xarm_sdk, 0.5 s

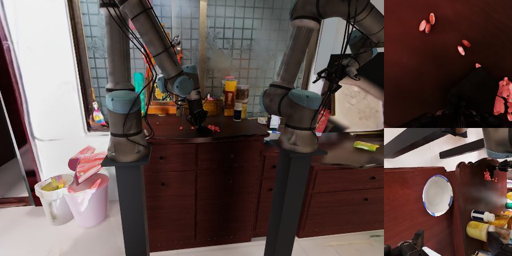R 322 -667 324, 15 73 -67, 15 65 74, 88. L 244 33 133, 10 -20 -98, 46 -86 22, 9. Camera -715 199 445, 95 -13 -30, -13 -99 1
right.set_servo_cartesian([322.4, -666.7, 323.9, 132.1, -0.4, 167.8])
right.set_gripper_position(850)
left.set_servo_cartesian([243.9, 33.0, 133.5, 167.3, 0.2, 27.9])
left.set_gripper_position(90)

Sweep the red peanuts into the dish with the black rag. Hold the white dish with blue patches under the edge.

left.set_servo_cartesian([251.8, -7.9, 132.6, 167.4, -0.3, 28.4])
left.set_gripper_position(1)
